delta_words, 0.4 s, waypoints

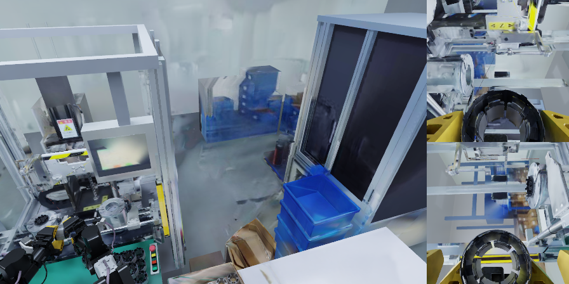R -581 830 647, -86 3 51, 2 100 -3, 93. L -626 827 632, 10 3 99, 1 -100 3, 59. Camera 1104, 0 53 85, 100 0 0

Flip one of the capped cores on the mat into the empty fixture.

R left 2 up 3 tipaway 0 open 1 L right 0 tipaway 0 close 42
